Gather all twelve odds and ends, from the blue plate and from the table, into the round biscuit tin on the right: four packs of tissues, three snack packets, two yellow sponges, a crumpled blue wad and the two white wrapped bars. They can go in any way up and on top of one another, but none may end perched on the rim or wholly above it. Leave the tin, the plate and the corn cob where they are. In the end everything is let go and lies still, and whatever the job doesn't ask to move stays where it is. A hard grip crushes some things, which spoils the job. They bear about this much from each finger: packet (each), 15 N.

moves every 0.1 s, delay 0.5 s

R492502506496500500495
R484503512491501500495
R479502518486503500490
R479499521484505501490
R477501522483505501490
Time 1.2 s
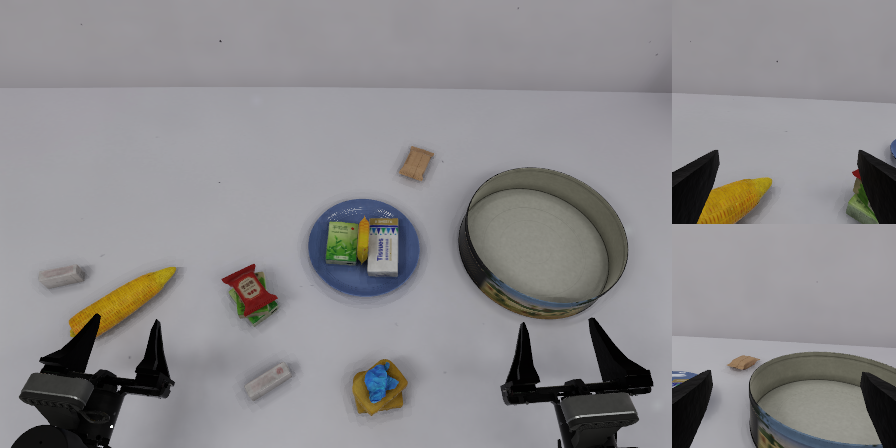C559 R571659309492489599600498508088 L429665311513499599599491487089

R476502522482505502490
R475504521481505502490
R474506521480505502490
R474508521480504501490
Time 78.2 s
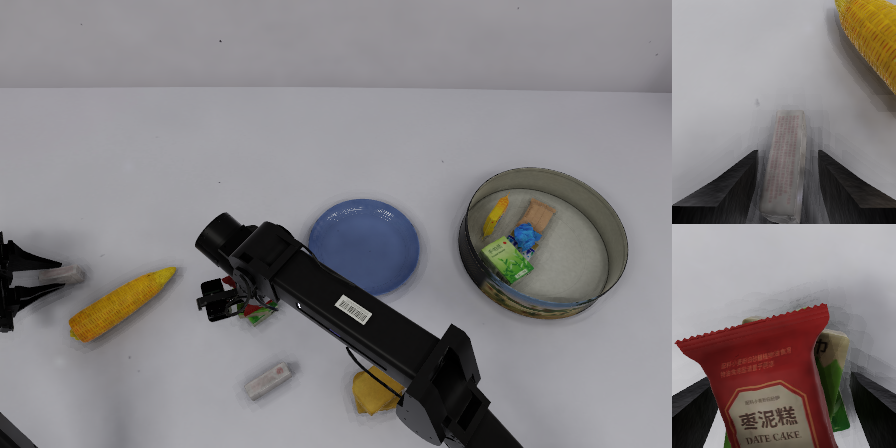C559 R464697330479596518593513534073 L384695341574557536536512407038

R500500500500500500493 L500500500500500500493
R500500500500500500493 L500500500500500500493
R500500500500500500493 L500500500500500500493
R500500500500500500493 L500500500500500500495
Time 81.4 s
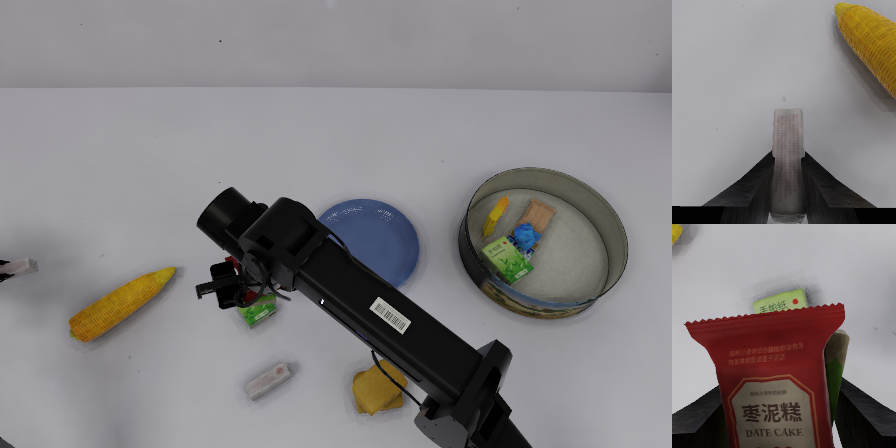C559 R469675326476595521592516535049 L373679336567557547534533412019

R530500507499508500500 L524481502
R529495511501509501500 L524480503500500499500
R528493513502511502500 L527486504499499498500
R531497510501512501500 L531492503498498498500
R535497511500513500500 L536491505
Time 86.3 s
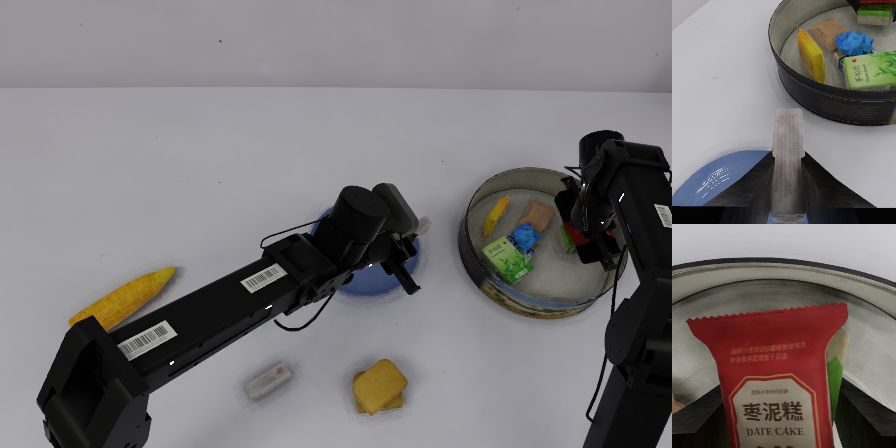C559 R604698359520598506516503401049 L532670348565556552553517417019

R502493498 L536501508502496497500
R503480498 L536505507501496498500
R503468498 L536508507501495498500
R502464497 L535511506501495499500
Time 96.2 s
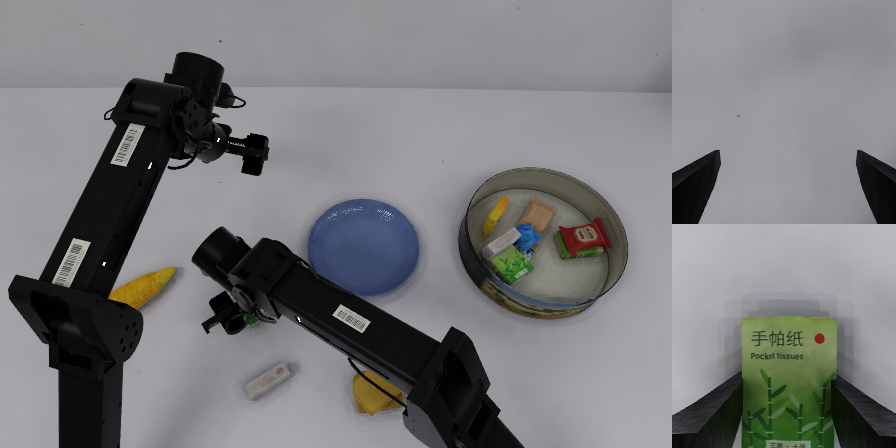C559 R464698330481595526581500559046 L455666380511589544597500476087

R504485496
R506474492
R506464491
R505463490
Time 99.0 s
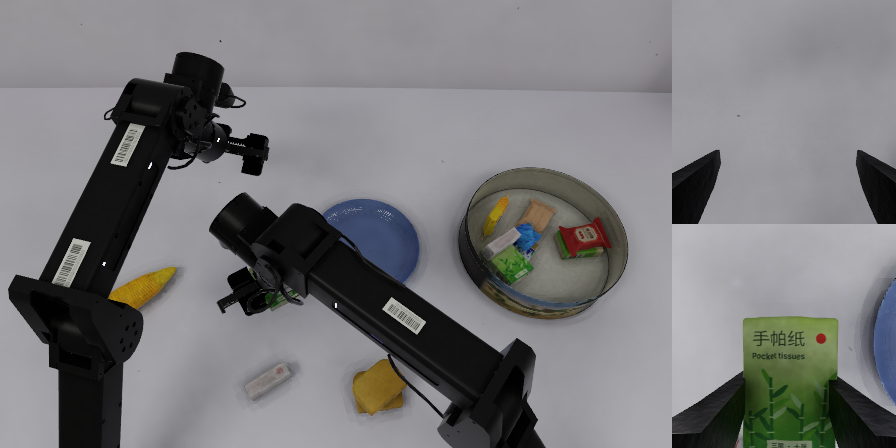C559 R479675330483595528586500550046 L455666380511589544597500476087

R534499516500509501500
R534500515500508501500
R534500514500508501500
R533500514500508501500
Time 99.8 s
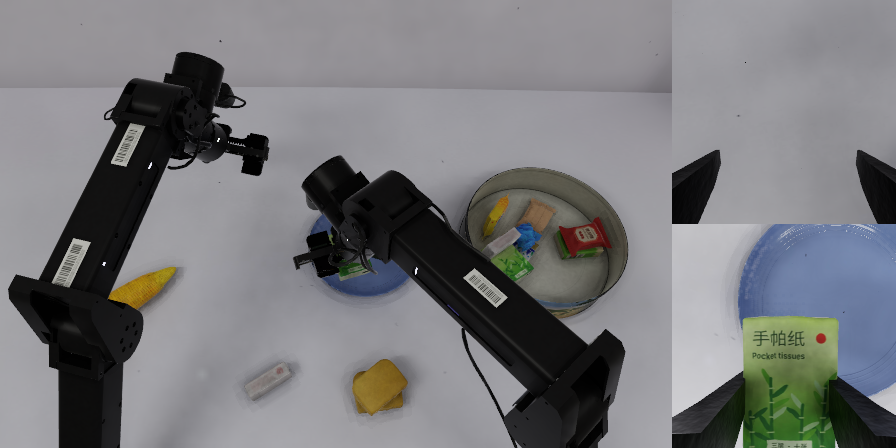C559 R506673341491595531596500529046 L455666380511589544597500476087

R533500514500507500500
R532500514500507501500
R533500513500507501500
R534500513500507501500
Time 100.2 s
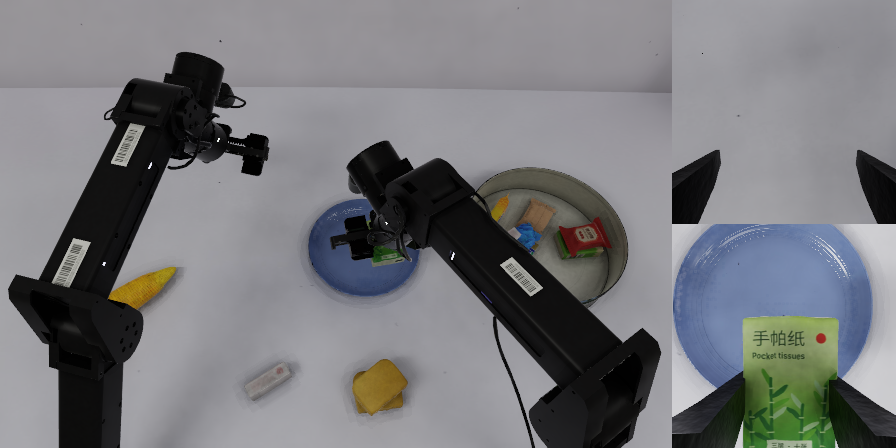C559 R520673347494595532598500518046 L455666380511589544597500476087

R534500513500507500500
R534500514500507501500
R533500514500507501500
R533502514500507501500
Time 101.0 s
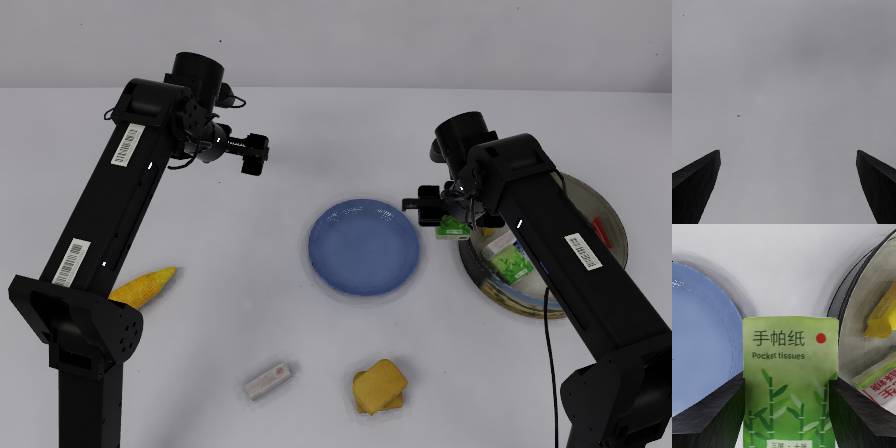C559 R547673358502594533600500495046 L455666380511589544597500476087

R534503512499507501500
R533502513499507501500
R533504513499507500500
R533507513499507500500
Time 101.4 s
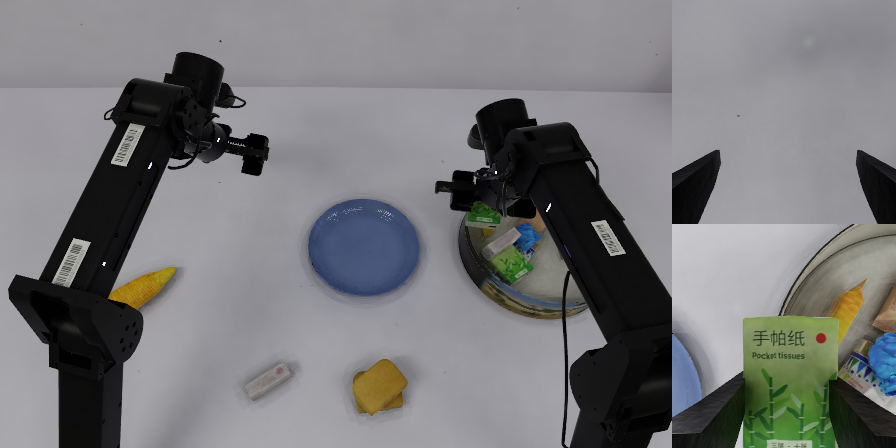C559 R560673364505594533599500485046 L455666380511589544597500476087

R533511512499507500500
R532514512499508501500
R527521510499507501500
R519524508500506500500
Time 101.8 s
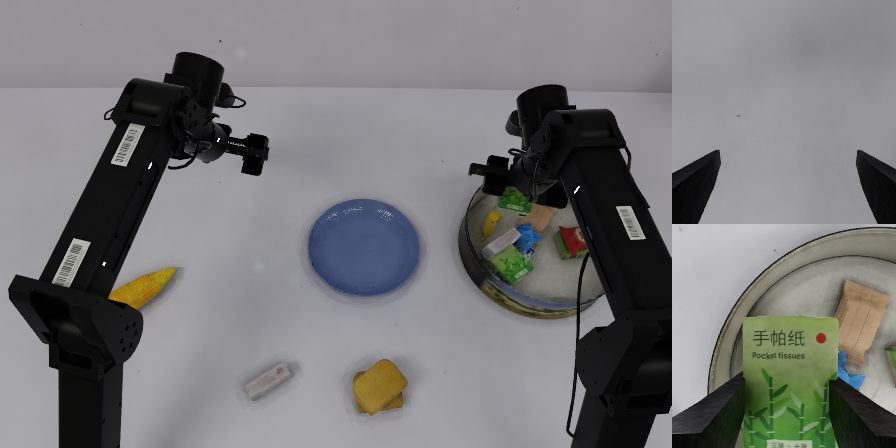C559 R574673369509594532596500474046 L455666380511589544597500476087

R512521507500504500500
R507518505
R504517502
R503516502500502500500
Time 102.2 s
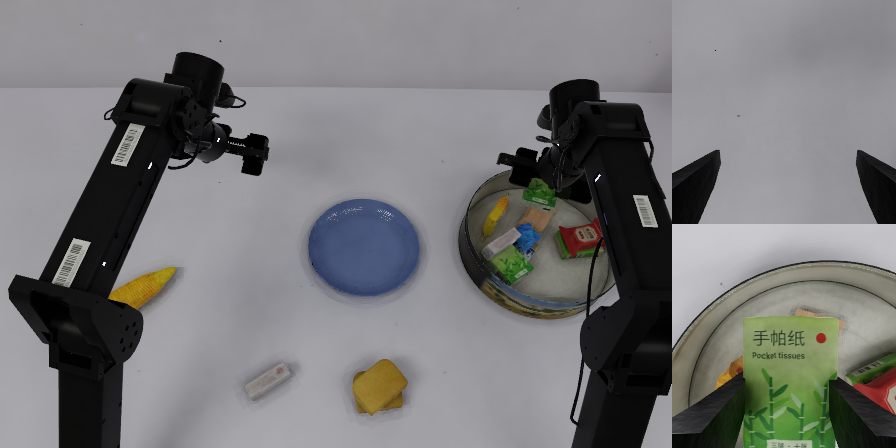C559 R586678374512595530593500464046 L455666380511589544597500476087

R502512502
R502509502
R501508501
R501507502
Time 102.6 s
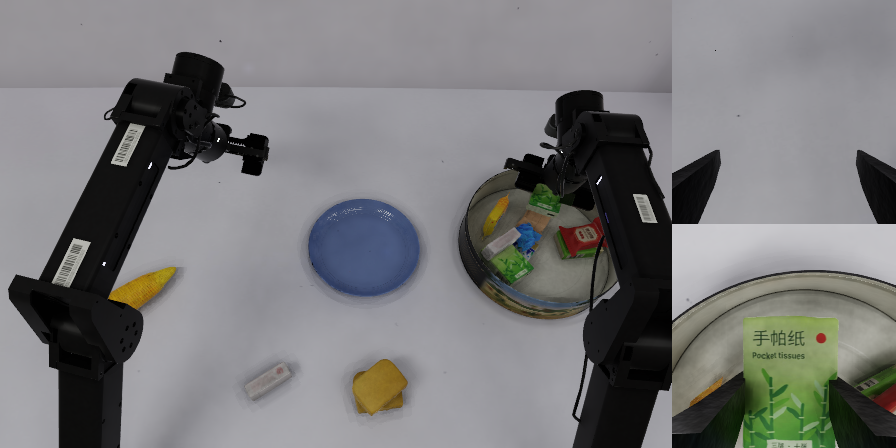C559 R589685375513595529592499461046 L455666380511589544597500476087

R501508501
R501508501
R501504501501501500519
R501501501501500500519
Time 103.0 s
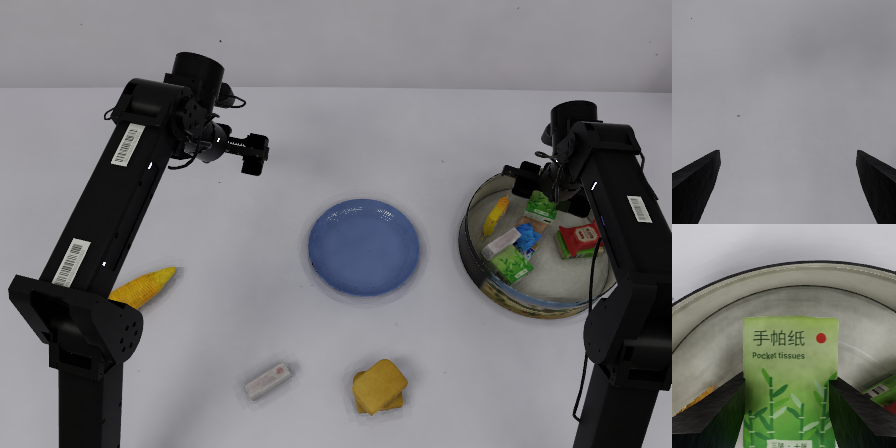C559 R589689375513595529591500459046 L455666380511589544597500476087

R501499501501500500512
hold
hold
hold
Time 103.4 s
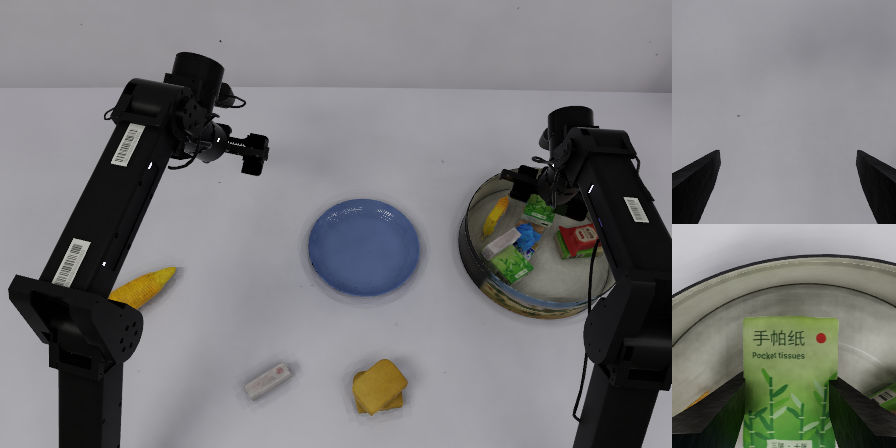C559 R589692375513595529591500459052 L455666380511589544597500476087

R501490500
R501480499500501501500
R493474492499502501500
R486477484497504502500
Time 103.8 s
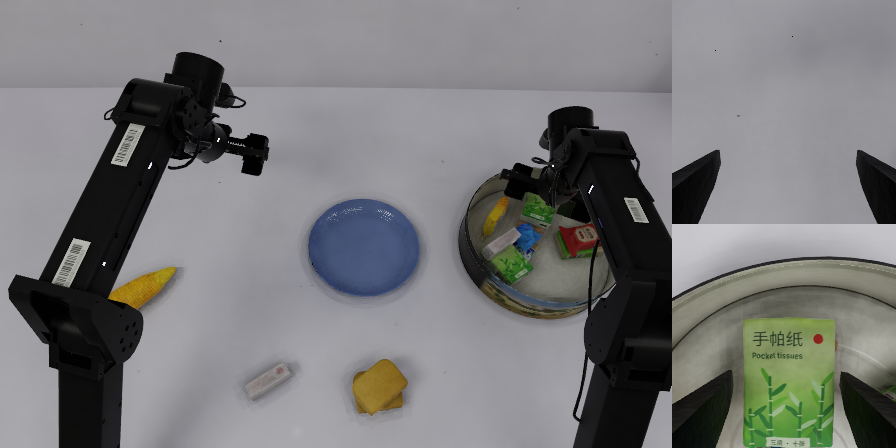C559 R589691375514594530591500459064 L455666380511589544597500476087

R478483476496506503500
R475487473497508503500
R473494471497508503524 L500500496500500499494
R474498472497509502524 L500501492501501499494
R475500472497510502513 L502501481503504498488
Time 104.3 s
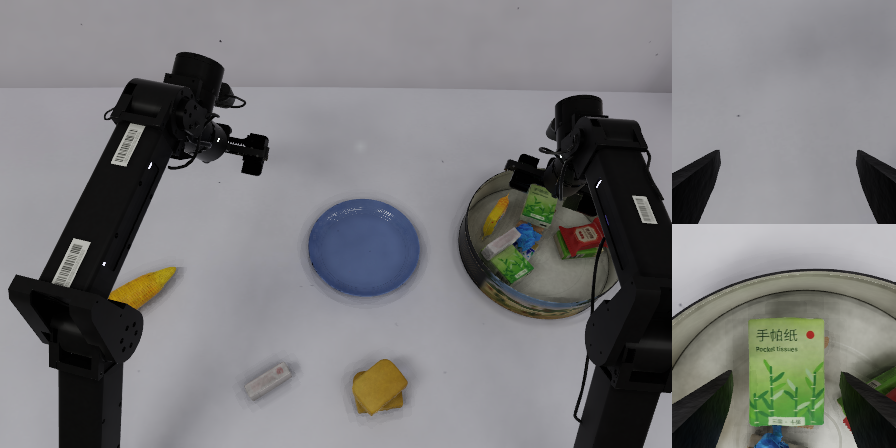C559 R588683373514595529590500456064 L455666380511589544597500476087

R475500472497510503500 L504498474506506497488
R475500471497509503500 L506498469508509495488
R475500471497509502500 L507499469509510494488
R474500471497509502500 L506500469509510494488
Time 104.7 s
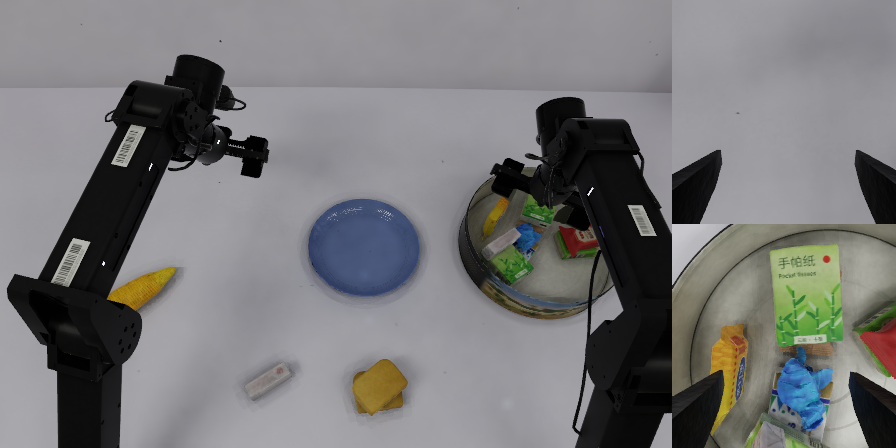C559 R578679363512596525586502449086 L454668378510590542597500476082

R475500471497510502500 L507499469509510495488
R476500471497510502500 L507499468508510495488
R475500471497510502500 L507500467508511494490
R475501471497510502500 L507500467508511494495
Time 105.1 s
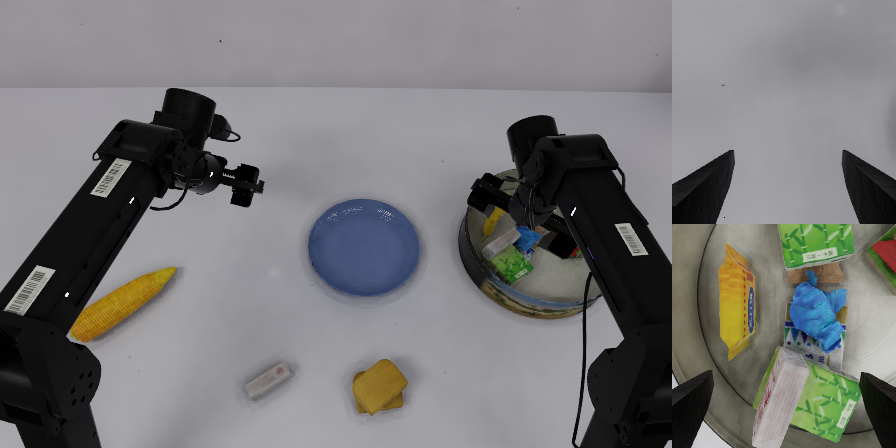C559 R568679352511597520580503440087 L455670365518587546595497468065

R475501470497510503500 L507500467508510495500
R475500470496509503500 L506500467508510495500
R475500470496509503500 L506500466508510495500
R474501469496510503500 L507500465508511494500
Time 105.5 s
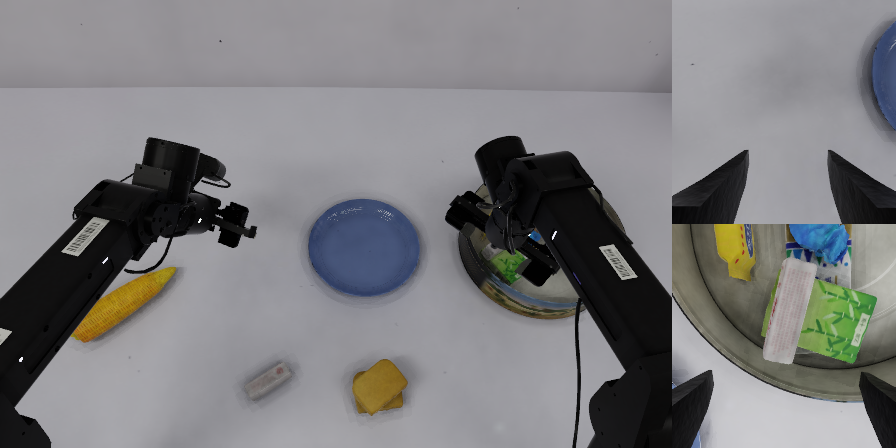C559 R558679342510598516573503432087 L457672352529582550590495457049

R475500468496510502500 L507500466508511494500
R475500469496510502500 L507500466508511494500
R475500469496510502500 L507501465508510495500
R476501469496510503500 L507501464508510495500
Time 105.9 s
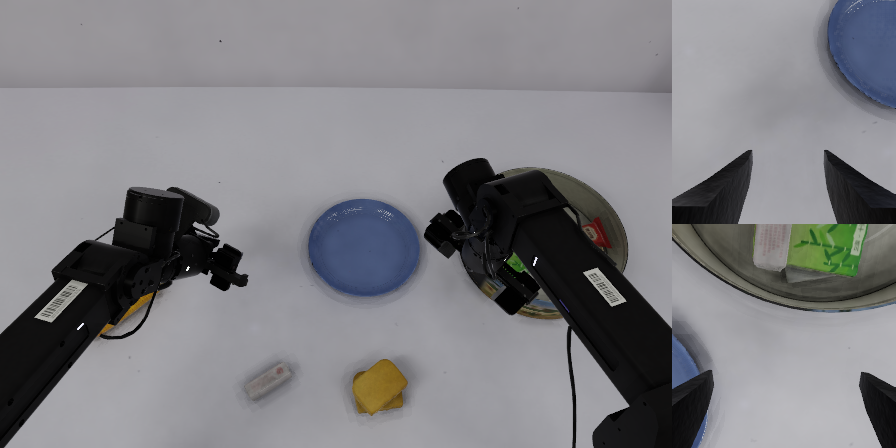C559 R548679331508599513566504425087 L458674338539576552584494446048

R476500469496510503500 L506501464507511495500
R476500469496510502500 L506501465507511495500
R475500468496509502500 L506501464507511495500
R477500468496509502500 L506501464507510495500
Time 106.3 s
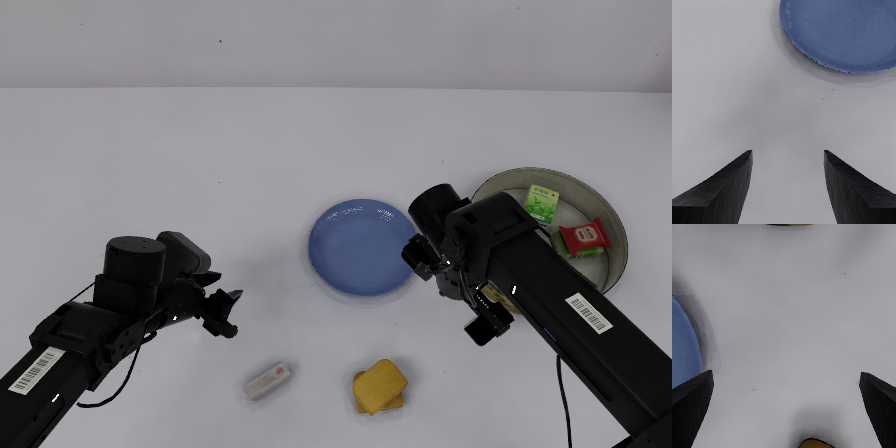C559 R537679321506599509557503418087 L460676324550569553577494436048

R480500472496509502500 L506501467507509495500
R487500479496507500500 L505501476504507496500
R490500482497506500500 L504501480503506497500
R491500483497505500500 L503500482503506497500
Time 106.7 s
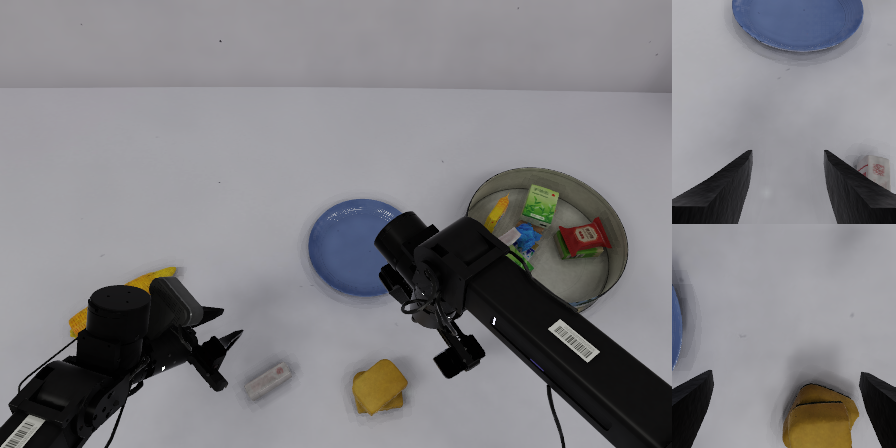C559 R527679310503600505548503413087 L462678310559562551568496427048

R491500485497504500500 L503501482503505497500
R493500487497504500500 L502501485502504498500
R495501489498503499500 L502500488502503498500
R497501490498502499500 L502500490501503499500
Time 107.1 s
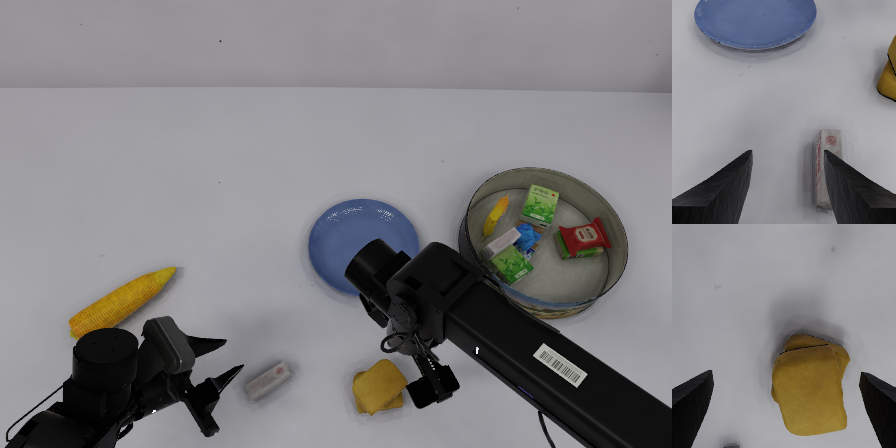C559 R520678302501600502541502409087 L463678301566555550561498421048

R497501491498502499500 L502500490501503499500
R497501491498502499500 L501500490501503498500
R497501491 L501500490501502498500
R498501492 L502500492
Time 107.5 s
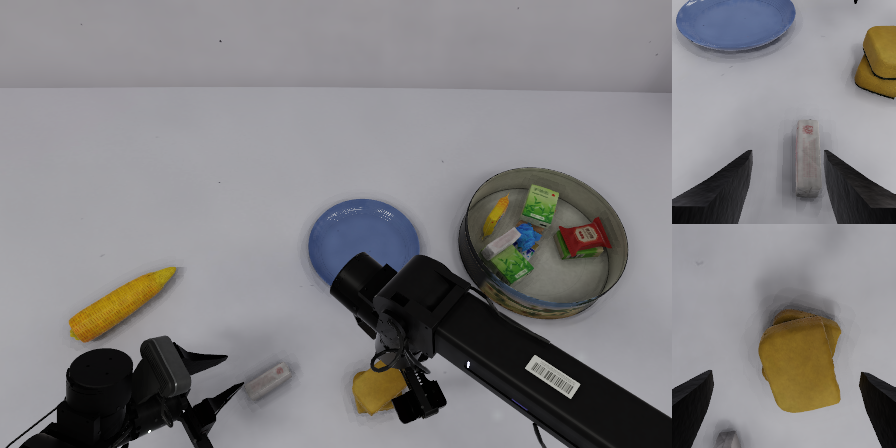C559 R517678298499600501537501407087 L464679296570553549558499419048

R500501494 L501499495
R501501496 L499499498
R502501497
R502501497
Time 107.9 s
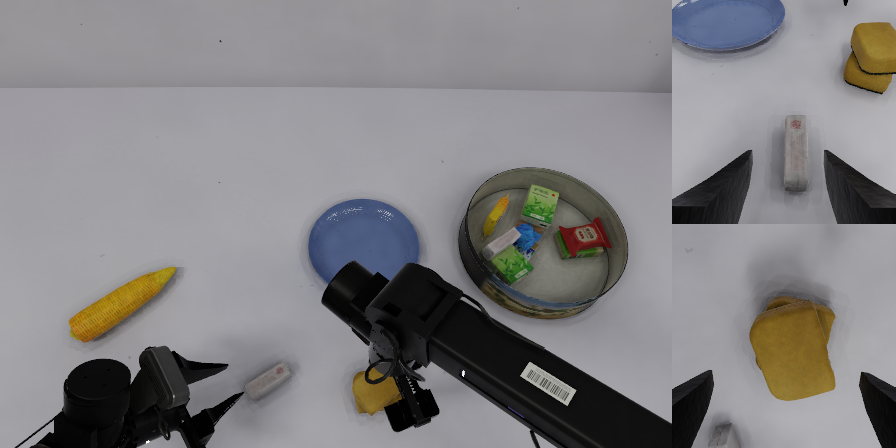C559 R515678296499600501536501407087 L464679293571551548556499417048

R502500496
R502500496
R502501497
R501500498
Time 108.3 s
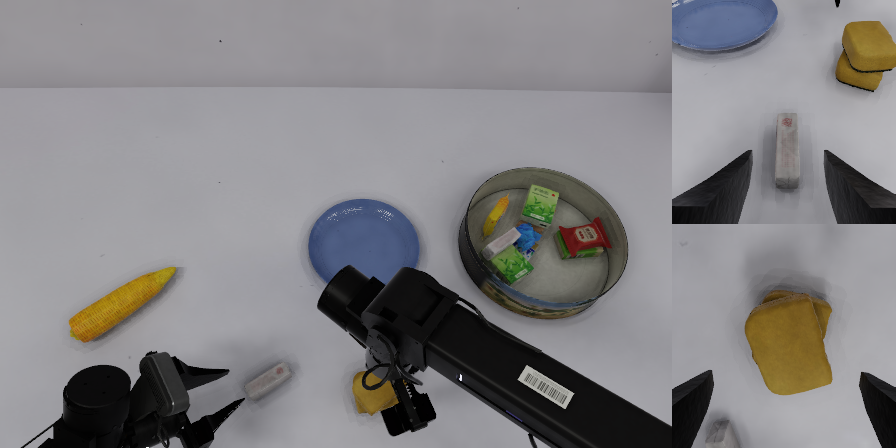C559 R514678295499600501536501407087 L464680292572551547555499416047

hold
hold
hold
hold
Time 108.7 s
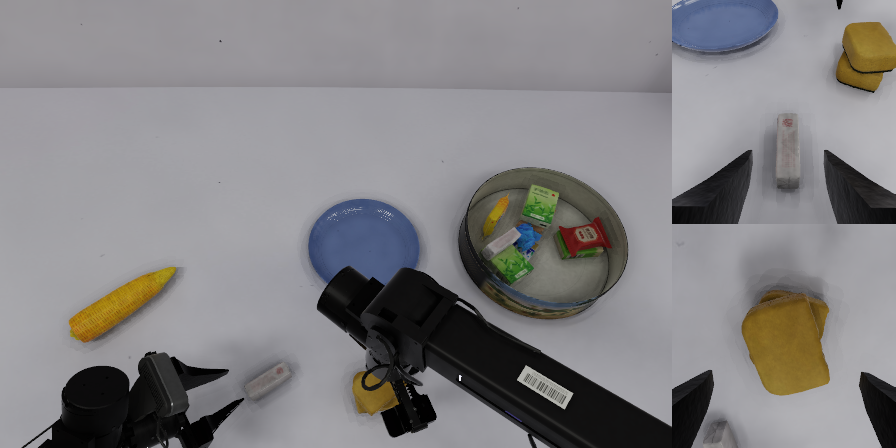C559 R514678295500600500536500407087 L464679292572551547555500417047

R500509500 L505507503
R500518500500499500500 L509515505
R499527501500497501500 L513521510
R498531502500496501500 L515522513
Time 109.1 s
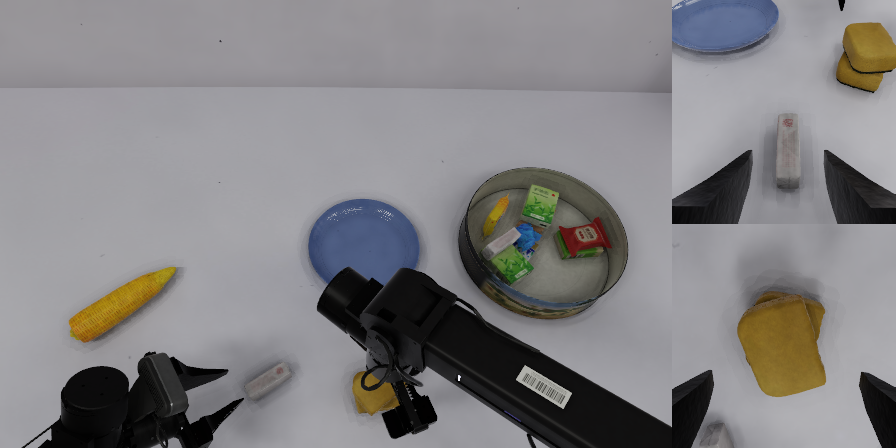C559 R515679294500600499535499406087 L464679292572551548555500417047

R497530503501496501500 L515519514503498499500
R497528503501497501500 L514515514504498499500
R498522503 L511510512504499499500
R498518502 L509507510503499499500
R499511502 L507503507503499499500
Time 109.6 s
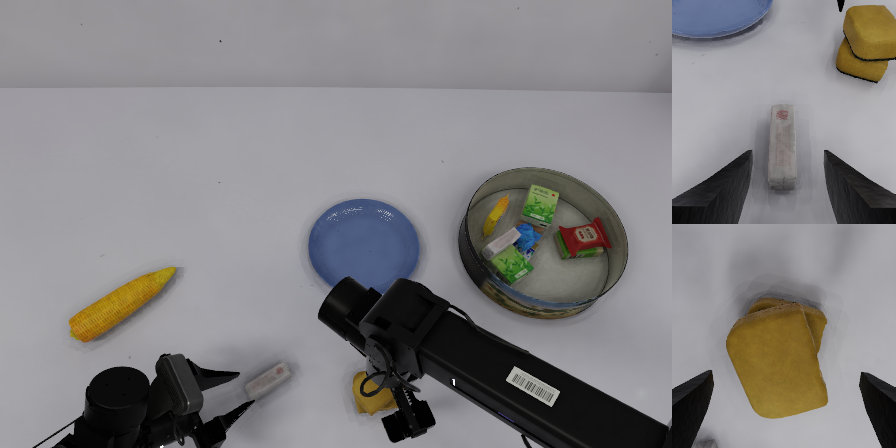C559 R515687294501600498538498407087 L468688293572553545554498416047

R499507501 L504501505
R500503501500500500495 L502499503502500499495
R500502501500500500495 L501499502501500499495
R500501500500499500490 L501499501501500500490
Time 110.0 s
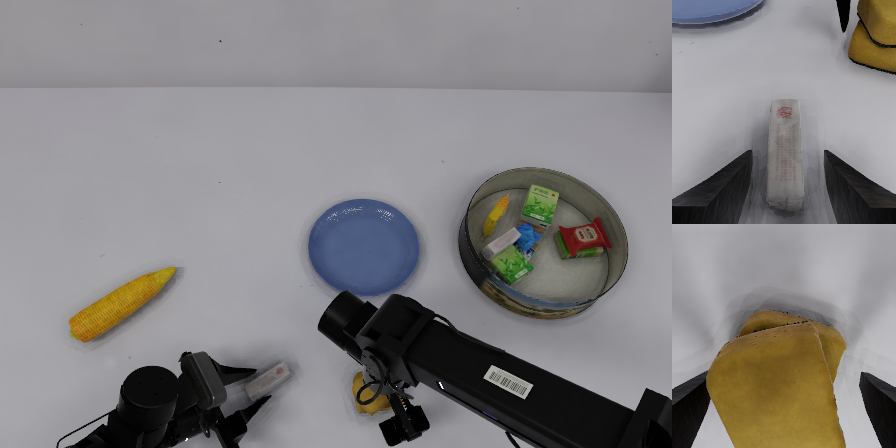C559 R514696294500600499539499408087 L472695296572552546555499417047

R500501500500499500490 L501499501501500500490
R500501501500500500490 L501499501501500500490
R500500501500500500490 L500499501500500500490
R500500500500500500490 L500500501500500500490
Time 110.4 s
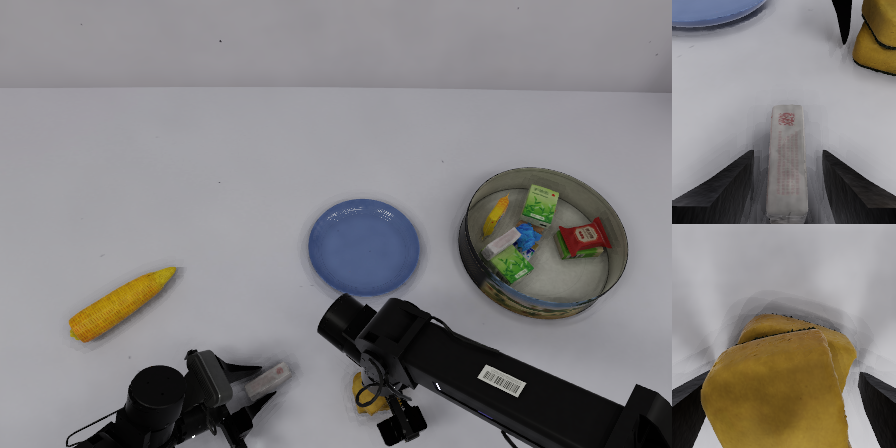C559 R514698294500600499539499408083 L473695297572551548556500417044

R500500500500500500490 L500500501500500500490
R500500500500500500490 L500499500500500500490
R500500500500500500490 L500499500501500500493
R500500500500500500490 L500500500500500500494
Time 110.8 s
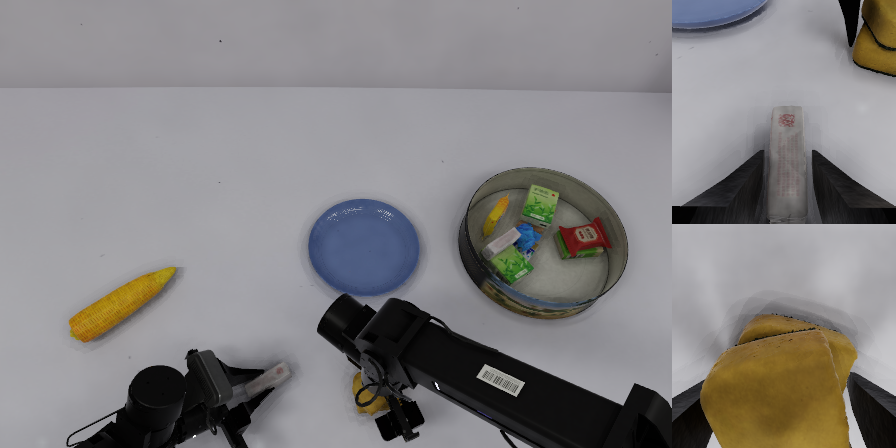C559 R514698294500600499540499408068 L474695297572551548555500417029

R500500500500500500490 L500500501500500500495
R500500500500500500491 L500500500500500500495
R500500500500500500492 L500499500500500499505
R500500500501500500495
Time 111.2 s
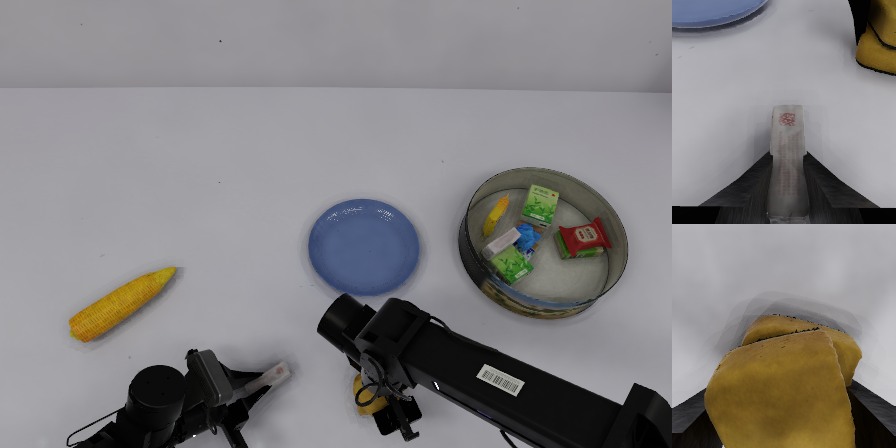C559 R514698294500600499540499408054 L473695297572551548555500417021

R501500500500500500495
R500491500500500500505 L496493496
R501482500 L491485494
R501470500 L486479489
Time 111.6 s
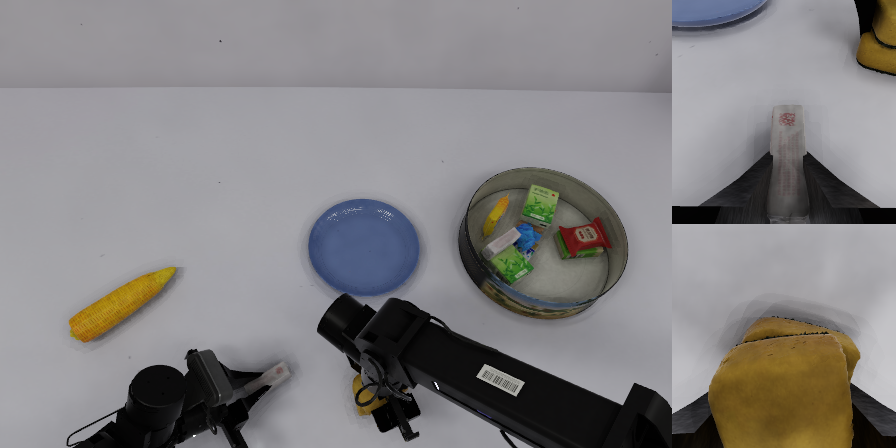C559 R514698294500600499540499408050 L473695298572551548556500417021

R502465499 L482477486
R502464499 L481479484497501502500
R503466498 L482480483497501502500
R503477498 L488488487497501502500
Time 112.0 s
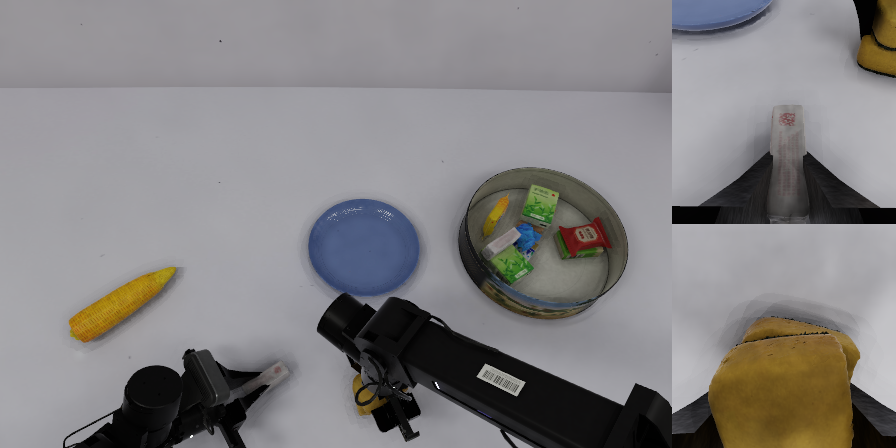C559 R514695295500600499540499408050 L472691297572549549556500417021

R503487498 L493494491498502502500
R502495498 L497500495
R501497499 L500500497
hold
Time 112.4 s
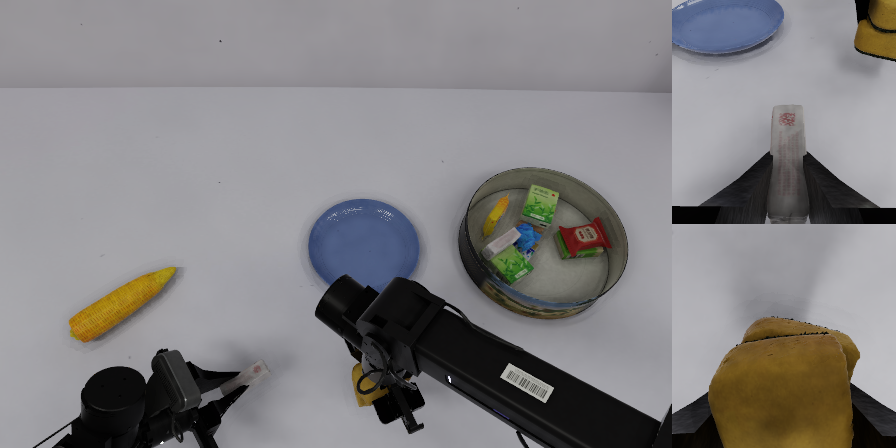C559 R513682295499600499540500408050 L465681293572549550557500418021

hold
hold
hold
R506492503500497500500
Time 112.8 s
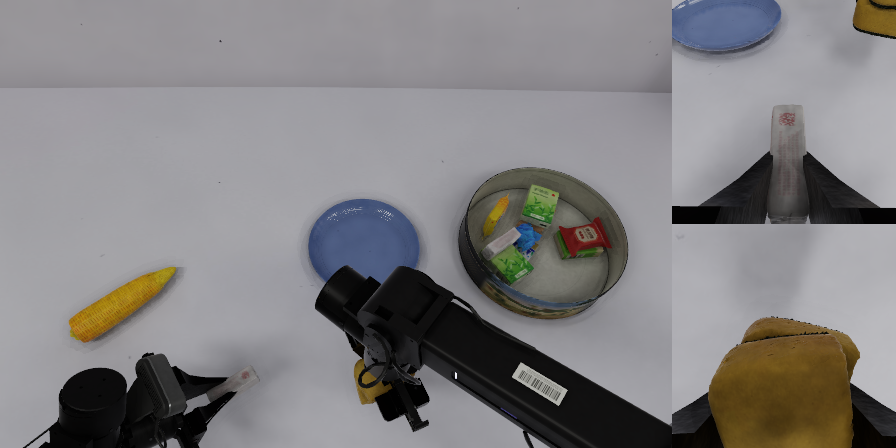C559 R514679295500600499540499408050 L464679292572551548556500417021

R512484506500493500500
R522485511500488500500
R529490514500485500500
R533495517500483500500
R533498516500482500500
R533500516500481500500
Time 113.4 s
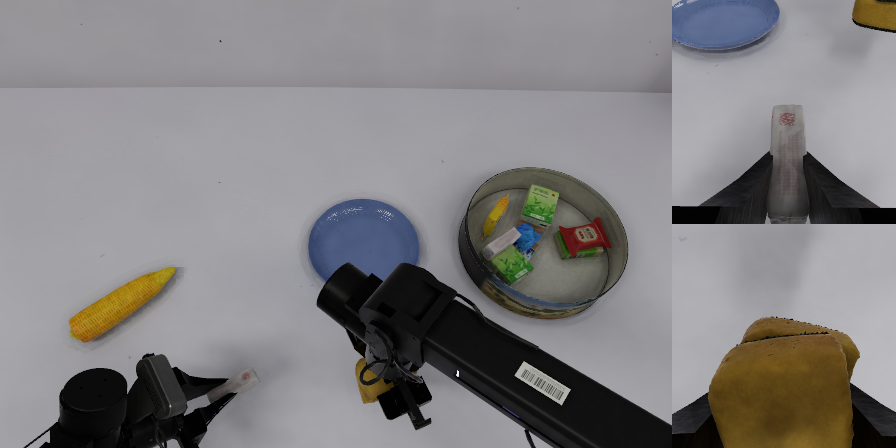C559 R516676296500600499542499409050 L464679291572551548556500417021

R533501516500481500500
R532501517500481500500
R532501517500481500500
R532500517500481500500
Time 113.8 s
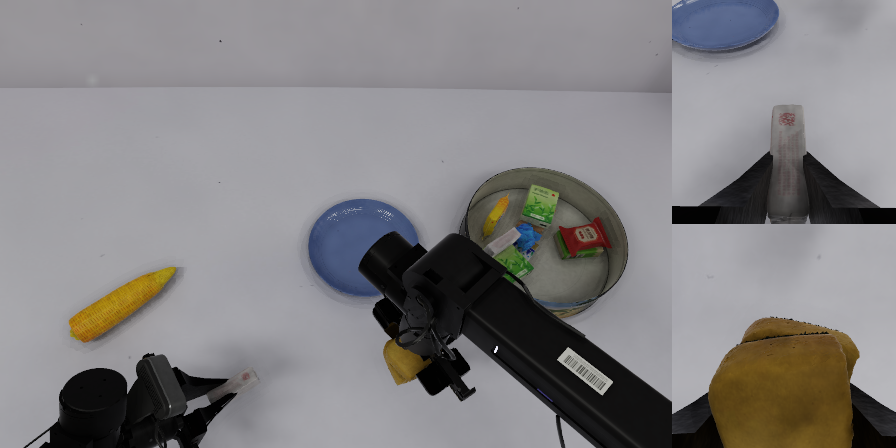C559 R527673302499600499558500418050 L464679291572551548556500417021

R532500517501481500500
R532500518501481500500
R532500519501481500500
R532501519501481500500
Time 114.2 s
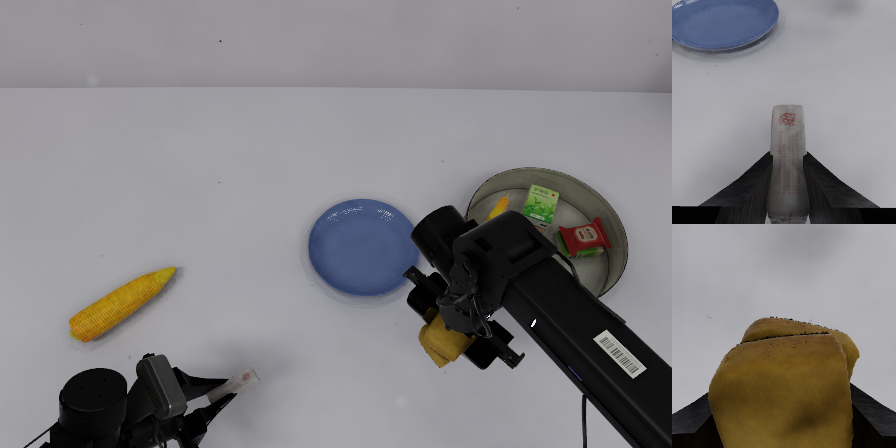C559 R540673309499600499574500433049 L464679291572551548555500417021

R532500519501481500500
R532500519501481500500
R532500519501480500500
R532500519501480500500 L502497501
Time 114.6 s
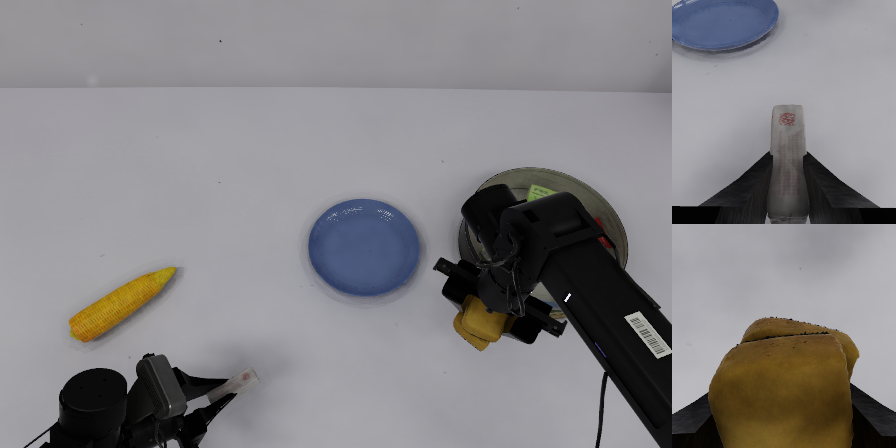C559 R553673316499600498586500450049 L464679291572551548555500417021

R532500520501481500500 L505494503
R532500519501481500500 L513487508500498500500
R533501519501481500500 L519481513500496500500
R533502519501482500500 L525480517501495499500
